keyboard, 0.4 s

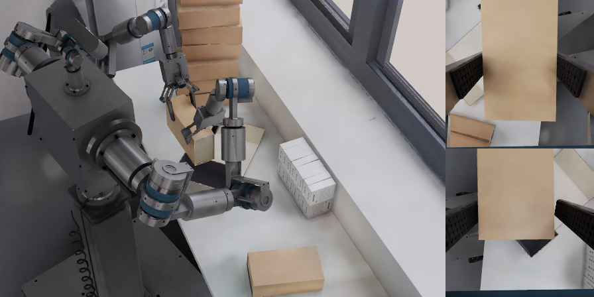R -75 1602 1559, -20 92 35, 88 1 47, 91. L -133 1599 1661, 16 94 -30, -88 -1 -48, 74. Camera 1840, 0 73 69, 100 0 0

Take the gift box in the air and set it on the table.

R> d18 r61 s35 i1 e2 j1 z2 L> x41
